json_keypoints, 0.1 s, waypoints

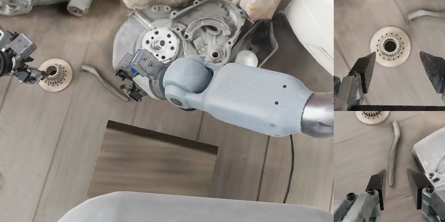R 467 155 114, 25 52 -82, 90 -45 -1, 28. L 487 373 125, 34 -26 -90, -61 -79 0, 58. Camera 90 20 1186, 28 2 -96, 8 -100 0
{"right": {"points": [437.3, 93.6, 212.3, 445.9, 166.1, 114.1, 488.8, 144.8, 113.8]}, "left": {"points": [446.6, 404.5, 233.3, 463.8, 342.3, 124.8, 511.1, 404.2, 124.8]}}

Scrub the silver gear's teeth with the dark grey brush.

{"done": true}
